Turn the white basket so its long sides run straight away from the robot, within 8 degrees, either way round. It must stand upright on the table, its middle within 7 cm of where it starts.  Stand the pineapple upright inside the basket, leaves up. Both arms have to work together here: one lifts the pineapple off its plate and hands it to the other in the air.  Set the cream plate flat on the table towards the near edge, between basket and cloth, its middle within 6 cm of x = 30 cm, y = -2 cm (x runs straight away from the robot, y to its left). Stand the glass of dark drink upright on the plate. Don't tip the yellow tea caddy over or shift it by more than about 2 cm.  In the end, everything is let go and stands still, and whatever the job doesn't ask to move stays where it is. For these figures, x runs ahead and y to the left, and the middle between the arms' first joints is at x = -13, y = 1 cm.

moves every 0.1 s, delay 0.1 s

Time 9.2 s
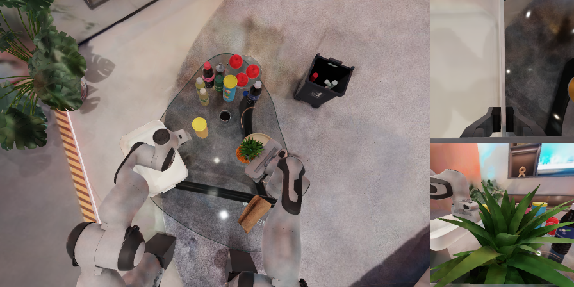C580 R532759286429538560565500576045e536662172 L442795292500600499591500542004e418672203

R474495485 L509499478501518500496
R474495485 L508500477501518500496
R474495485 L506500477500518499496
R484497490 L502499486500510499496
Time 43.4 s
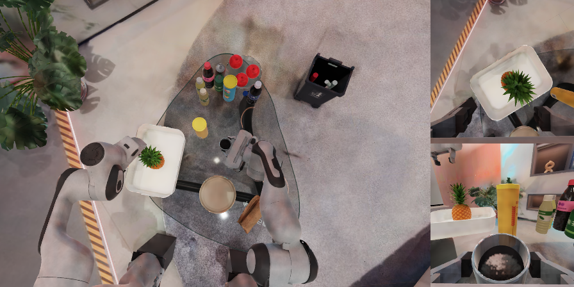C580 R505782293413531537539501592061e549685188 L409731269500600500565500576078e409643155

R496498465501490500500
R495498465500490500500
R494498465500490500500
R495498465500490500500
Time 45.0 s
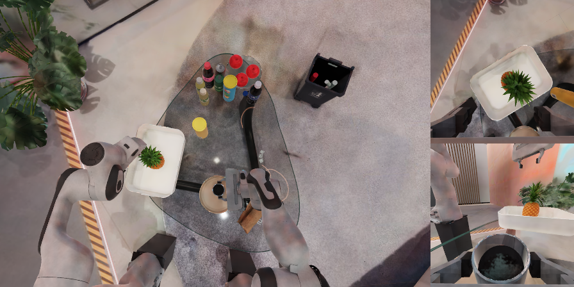C580 R498786238405531493492501600061e550670177 L409731269500600500565500576078e409643155

R498508494
R498509494
R499508497
R499506499
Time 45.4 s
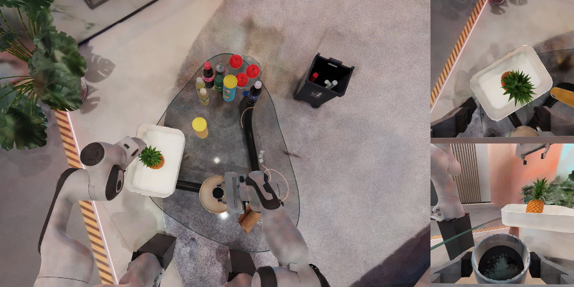C580 R498789235405531492492501600061e550670177 L409731269500600500565500576078e409643155

R499505499
R499506500
R499507500
R499507501
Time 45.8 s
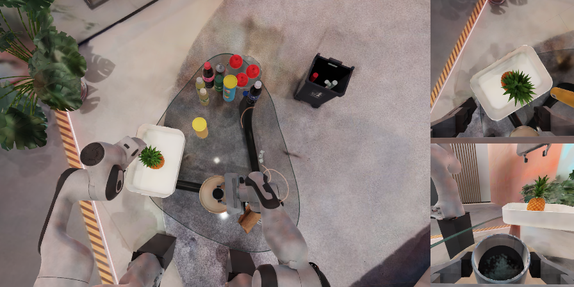C580 R498791234405531492492501600061e551671178 L409731269500600500565500576078e409643155

R499504502
R499501502
R499500502
R499500502
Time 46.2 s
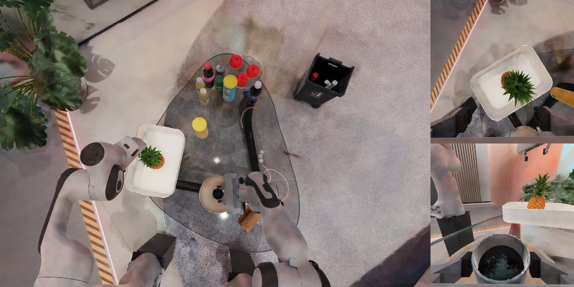C580 R497792235405531493492500600061e551672179 L409731269500600500565500576078e409643155

R499500502
R499500502
R499500502
R499500502
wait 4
R500500500500500500517
R500500500500500500517
R500500500500500500513
hold
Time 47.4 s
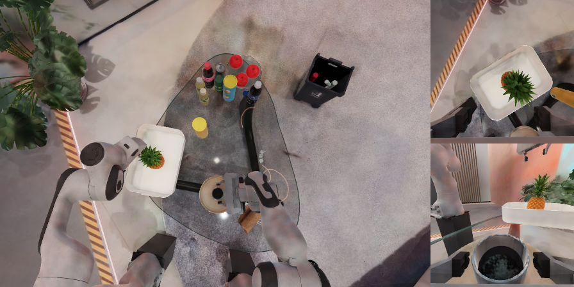C580 R497792235405531493492500600079e551672179 L409731269500600500565500576078e409643155

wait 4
R501500500
R501499500
R506497500
R511494501
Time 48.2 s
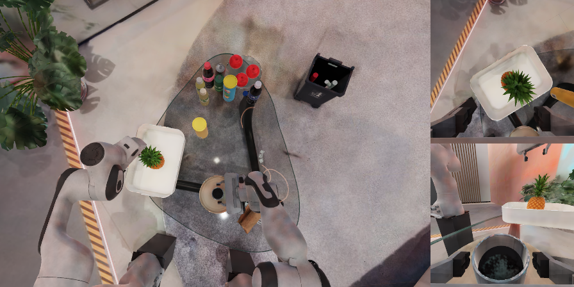C580 R498792235405531493493500600078e552672178 L409731269500600500565500576078e409643155

R519488501
R522483501
R523476501
R522472500
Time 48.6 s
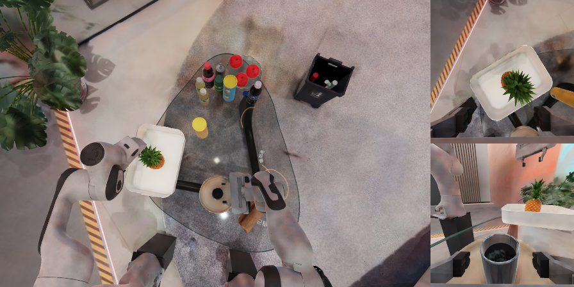C580 R507784236405531493493500600078e553668174 L409731269500600500565500576078e409643155

R520468499
R519467499
R516472499
R513478499
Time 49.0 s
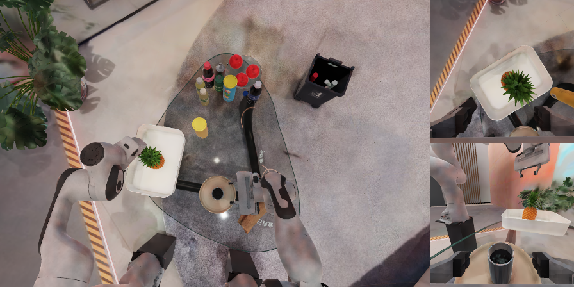C580 R514773237405531493493500600078e553663168 L409731269500600500565500576078e409643155

R506490499
R502497499
hold
hold
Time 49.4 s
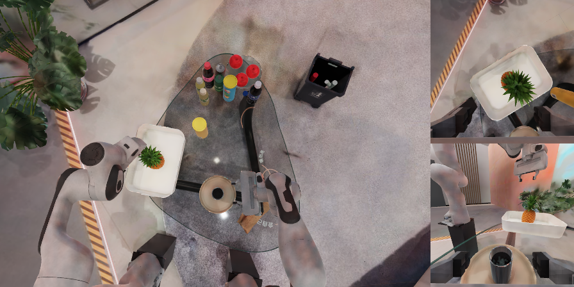C580 R515770237405531493493500600078e552661166 L409731269500600500565500576078e409643155

hold
hold
hold
hold
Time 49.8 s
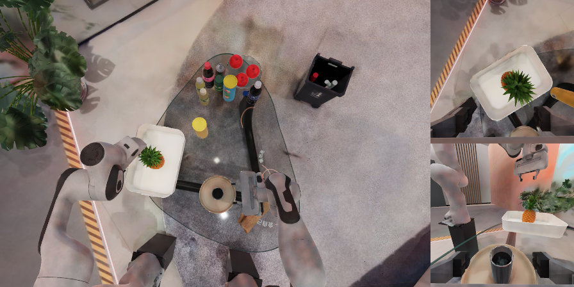C580 R515770236405531493492500600078e552661166 L409731269500600500565500576078e409643155

hold
hold
hold
hold
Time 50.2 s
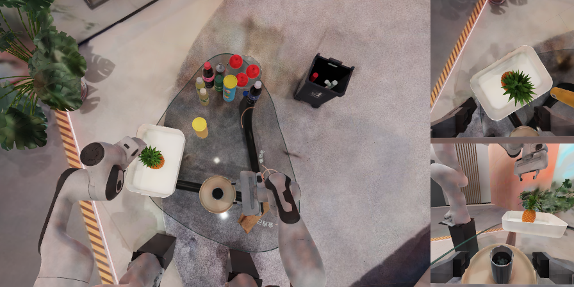C580 R515770236405531493492500600078e552661166 L409731269500600500565500576078e409643155

hold
hold
hold
